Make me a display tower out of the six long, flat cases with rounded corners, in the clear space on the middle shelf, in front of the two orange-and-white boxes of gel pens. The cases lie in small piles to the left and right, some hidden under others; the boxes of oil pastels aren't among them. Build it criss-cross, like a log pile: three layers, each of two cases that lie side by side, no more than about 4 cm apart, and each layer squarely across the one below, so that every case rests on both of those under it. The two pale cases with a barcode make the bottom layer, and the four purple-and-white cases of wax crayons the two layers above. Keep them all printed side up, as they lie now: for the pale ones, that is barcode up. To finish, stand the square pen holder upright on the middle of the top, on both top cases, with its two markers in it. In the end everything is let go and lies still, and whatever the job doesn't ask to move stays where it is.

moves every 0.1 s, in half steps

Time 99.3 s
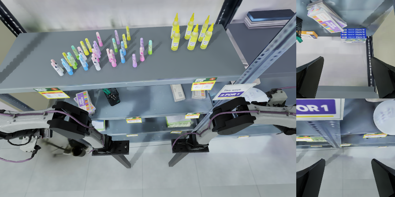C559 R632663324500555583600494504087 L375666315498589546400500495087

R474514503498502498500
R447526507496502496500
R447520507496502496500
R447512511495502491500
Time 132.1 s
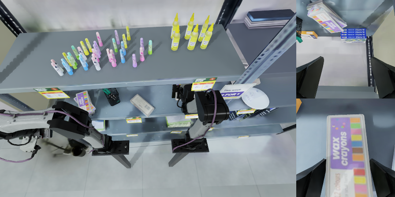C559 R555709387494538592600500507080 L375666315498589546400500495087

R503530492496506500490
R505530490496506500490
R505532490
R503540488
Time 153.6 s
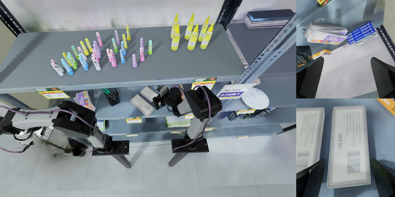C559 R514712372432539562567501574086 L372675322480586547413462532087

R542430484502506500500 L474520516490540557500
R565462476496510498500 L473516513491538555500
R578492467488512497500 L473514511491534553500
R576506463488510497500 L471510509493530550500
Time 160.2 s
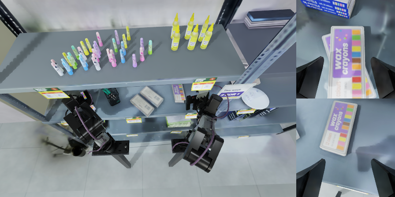C559 R570699362473539588596501529086 L393701364465539585592499539087

L502510502
L502504502
hold
hold
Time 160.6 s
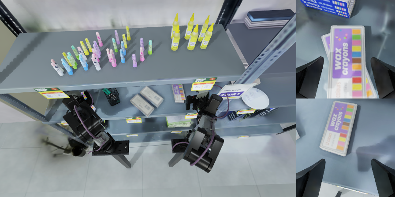C559 R570699362473539588596501529086 L393701364464538585592500539087

hold
hold
hold
hold
L500510498
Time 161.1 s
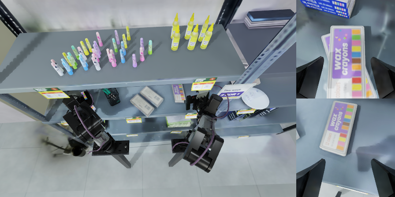C559 R570699362473539588596501529086 L393701364464538585592500539087

L500516500
L500518500
L500514500
L498508502
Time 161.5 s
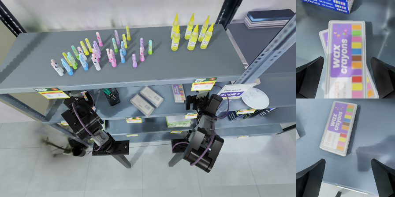C559 R570699362473539588596501529086 L393705364465539585592499539087

L498508504
L498510504
L498504502
hold
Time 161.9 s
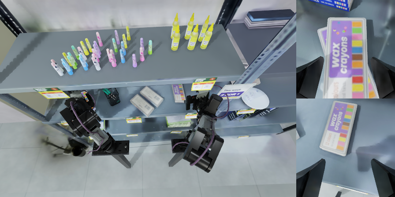C559 R570699362473539588596501529086 L393707364465539585592499539087

L498494502
L498496502
hold
hold
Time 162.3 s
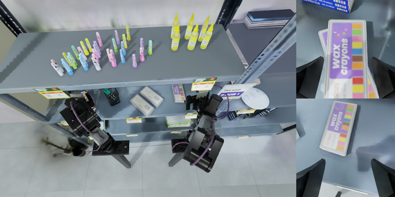C559 R570699362473539588596501529086 L393706364464538585592500539087

hold
hold
L500500500498500498473
L500502500498500498473
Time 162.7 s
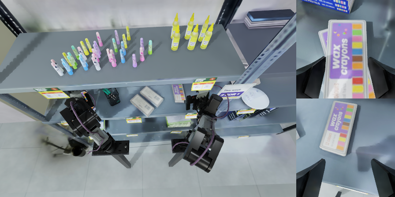C559 R570699362473539588596501529086 L393706364464538585592499539075

L500500500498500500483
L500500500498500500486
L500500500500500500486
L500500500498500500486
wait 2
L500484500
L500470500
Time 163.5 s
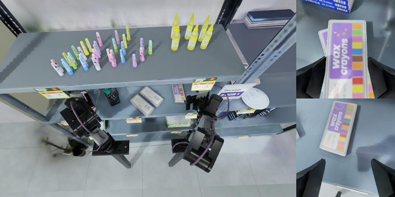C559 R570699362473539588596501529086 L393706364464539585592499539074

L512454483
L521440470502502502490
L533440453504504504490
L546460440504506502490
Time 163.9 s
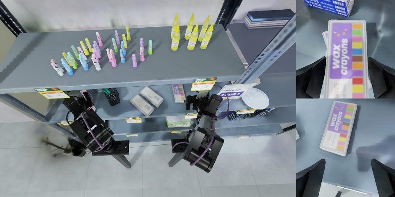C559 R570699362473539588596501529086 L396696359462536585592500540074

L550494441498508498490
L560512440494512495490
L564510440496514496490
L553504455498512498490
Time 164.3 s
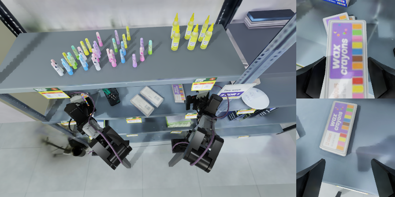C559 R570699362473539588596501529086 L403695349462537585591499541074

L552500459498514500490
L556502461496516498490
L563504454496514496490
L567494456498516498490
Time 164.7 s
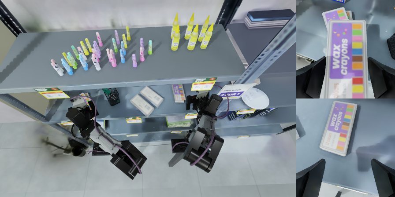C559 R570699362473539588596501529086 L409692342463535586592501540074

L570496461496516496490
L572496463495518493490
L578478467497518494490
L579454470500518498490
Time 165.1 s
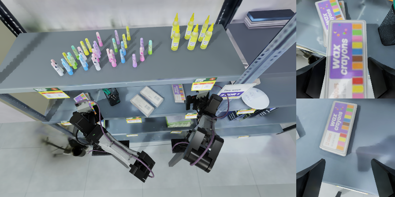C559 R570699362473539588596501529086 L418692335466538586593499537074

L589440478502526500490
L596444483502534500490
L590460489500534500490
L590468501502544502490
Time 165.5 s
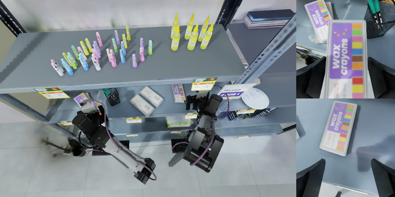C559 R570699362473539588596501529086 L429685332475539588596498528074

L592470509506552505490
L584466520511556509490
L578458526517558514490
L573456531519558514490
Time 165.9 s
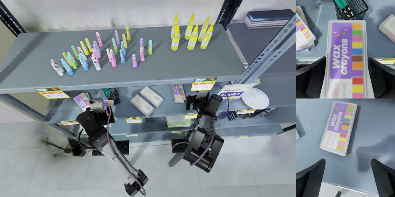C559 R570699362473539588596501529086 L442685334500541591600497501074

L565456534521556514490
L560458540523556514490
L556464546523554512490
L559470550525554510490
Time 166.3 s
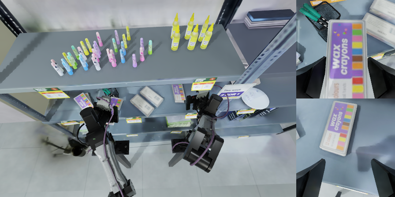C559 R570699362473539588596501529086 L452683337524538589597500474074

L563474552527556511490
L573472555529556509490
L579468560531556507490
L557466550530540505490
